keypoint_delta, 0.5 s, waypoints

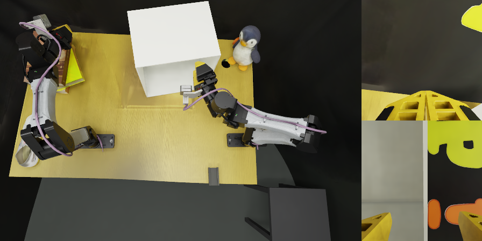R 89 716 345, -43 1 91, -1 -100 0, 65. L -417 740 520, 26 21 94, 88 -45 -15, 0. Camera 1300, 4 98 20, 100 -4 0

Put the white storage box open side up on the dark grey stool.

R484497573502495500502511502 L500500500
